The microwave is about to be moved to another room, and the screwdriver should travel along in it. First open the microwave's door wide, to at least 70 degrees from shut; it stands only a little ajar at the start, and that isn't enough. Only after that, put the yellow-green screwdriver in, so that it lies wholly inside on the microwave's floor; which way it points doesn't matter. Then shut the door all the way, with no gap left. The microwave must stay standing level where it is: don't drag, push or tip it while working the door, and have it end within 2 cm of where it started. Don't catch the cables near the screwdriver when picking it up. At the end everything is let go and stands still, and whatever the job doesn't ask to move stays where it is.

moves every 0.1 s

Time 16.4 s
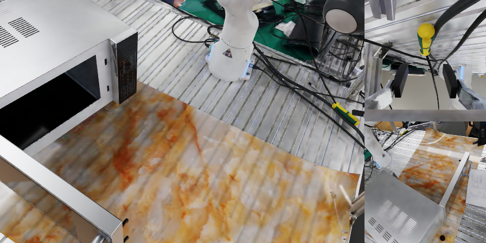C552 R671679417451559565420500440054e610574410

R499501502
hold
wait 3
R497510502
R496521504
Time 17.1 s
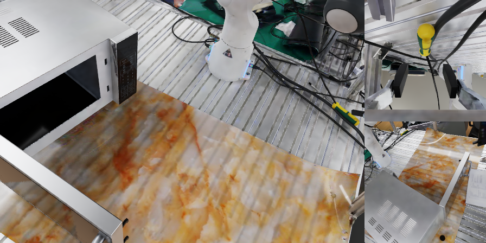C552 R671680418451558565420499440054e611575410

R496528505
R496533506
R497532505
R498529503
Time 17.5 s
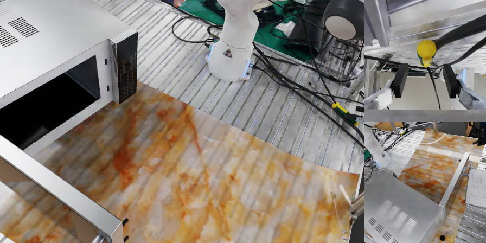C552 R670686419451557566420499441054e612578409

R498523500498498498500
R499518498498498498500
R499514497498498497500
R500512496497497497500
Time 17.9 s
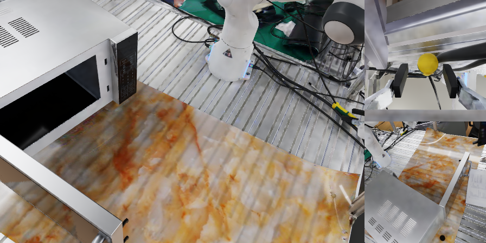C552 R670691421451556567419499441054e613580408

R500510495497497497500
R499509496498497498500
R499509496498497498460
R499508495498497498460
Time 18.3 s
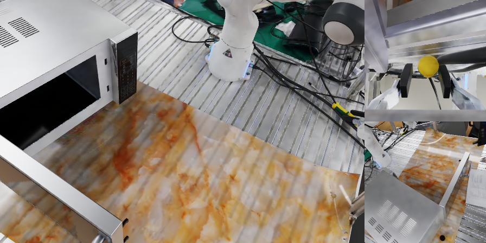C552 R670692421452556567419499442033e613581408

R499508495498497498461
R500507495498497497474
R500507495498497497474
R500507495498497497474
R500495495498497497490
R499482495498497497490
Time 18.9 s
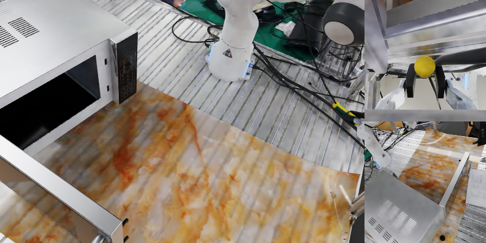C552 R670692421452556567419500442026e612580408

R492463494498497497490
R483444493498497498490
R471437493498497498490
R461438495
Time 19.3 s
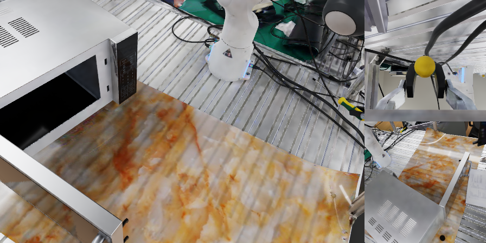C552 R669681418451558565420499441026e610574410

R465455499
R472472504
R481486507
R488494509
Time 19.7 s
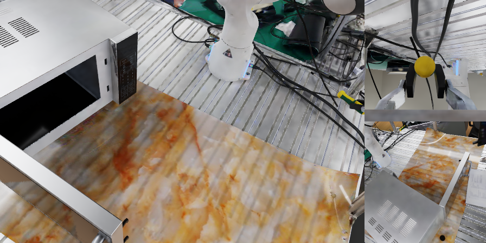C552 R663673416451559564420498440026e604565412

R492496508
R494495506
R496495503
R497495501
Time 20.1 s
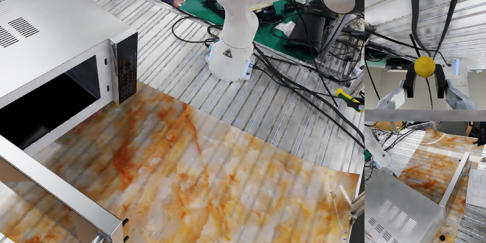C552 R661672418450558565420500439026e604565412

R498496499
R499497499
hold
hold
